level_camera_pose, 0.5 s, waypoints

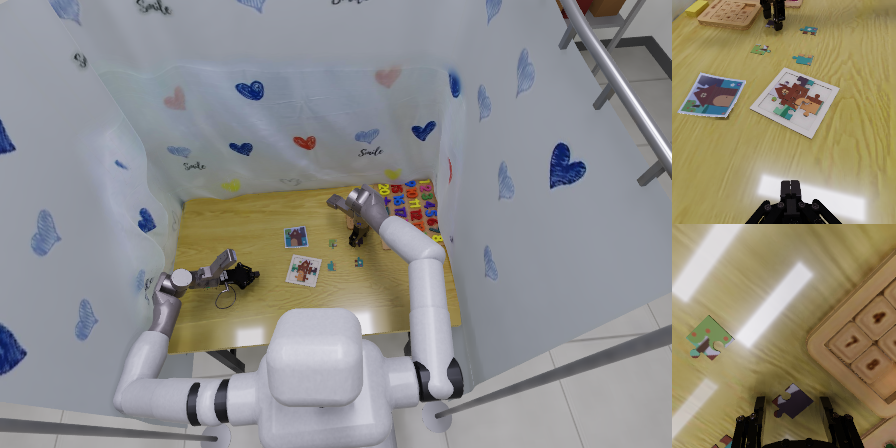R 55 1287 673, -1 100 2, 69 -1 73, 51. L -300 1238 515, 79 54 29, 35 1 -94, 0. Camera 1302, -2 87 50, 100 2 0
R514822418499600502569499573051 L425810379579554529535501406000

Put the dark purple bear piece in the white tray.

R514823418499600501569500573034 L425810379579554530535501406000
